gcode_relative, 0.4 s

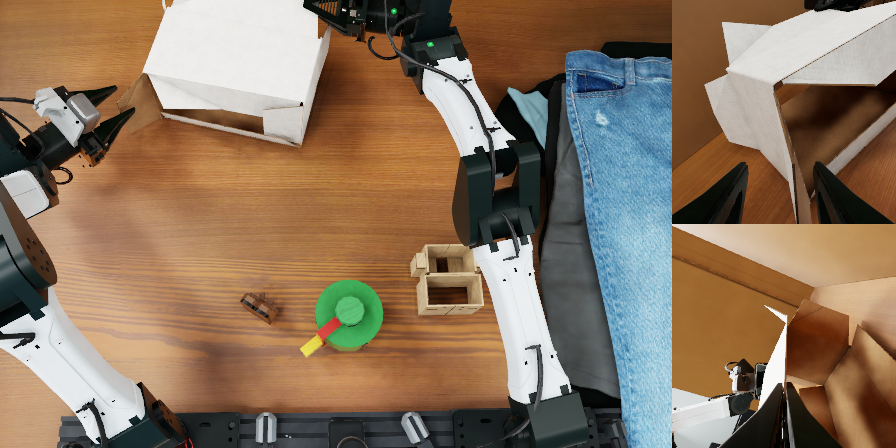R 619 49 161, 18 98 -2, 35 -9 -93, 3. L 481 337 107, 69 -72 -12, -71 -63 -30, 40. Camera 29 35 866, 32 -3 -95, -1 -100 2

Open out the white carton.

T1 G91 G1 X0.0 Y0.0 Z0.0 A0.0 B0.0 C0.0 S0.0
T2 G91 G1 X-3.8 Y4.9 Z-0.2 A-0.3 B-0.8 C-0.6 S40.2
